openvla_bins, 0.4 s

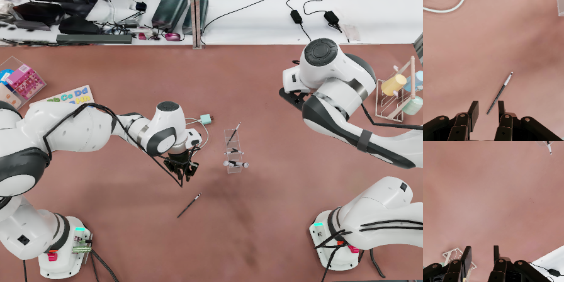R 341 -151 970, 27 15 95, -73 -61 30, 35. L -108 143 1146, 8 72 69, 95 17 -28, 32. Camera 1220, 1 -43 -90

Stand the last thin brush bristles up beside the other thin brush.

160 120 145 110 113 135 100 135 142 132 137 134 153 88
